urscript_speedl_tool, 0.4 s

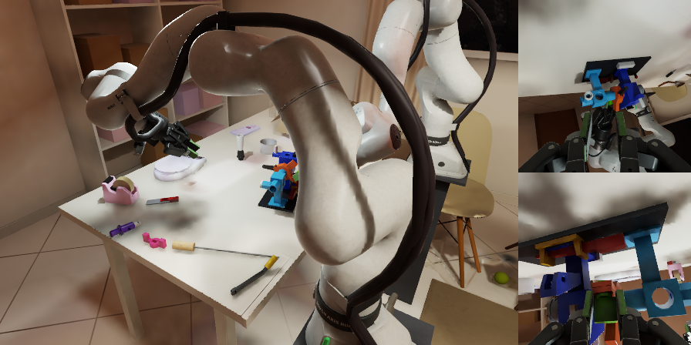R 133 544 977, -70 59 41, -57 -10 -81, 24. L -206 430 935, 73 67 17, 2 -27 96, 26. Camera 642, 0 48 88, 100 1 0

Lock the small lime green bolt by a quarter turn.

speedl(in_tool([-0.001, -0.004, 0.000, -0.24, 0.00, -0.42]), a=5) # right
rq_move(254) # right
speedl(in_tool([0.000, 0.000, 0.000, 0.00, 0.00, 0.00]), a=5) # left
rq_move(178) # left
